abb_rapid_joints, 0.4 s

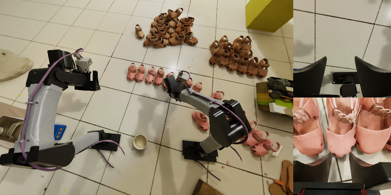R joints 33 109 65 -21 33 48, 377 -152 31, 60 -26 -75, -39 -92 1, 41. L joints 10 78 82 -68 5 9, 278 350 228, 45 0 -89, -1 -100 0, 68. Camera 57 4 728, 34 7 -94, 9 -100 -4
T_ROB_R: MoveAbsJ [32.8,108.8,65.2,-20.7,33.1,47.7], vmax, fine, tool0;
T_ROB_R: g_MoveTo 41.2;
T_ROB_L: MoveAbsJ [10.1,77.7,82.3,-68.2,4.9,9.4], vmax, fine, tool0;
T_ROB_L: g_MoveTo 68.0;

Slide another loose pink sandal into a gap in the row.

T_ROB_R: MoveAbsJ [32.0,109.5,65.5,-19.9,32.7,46.7], vmax, fine, tool0;
T_ROB_L: g_MoveTo 68.8;
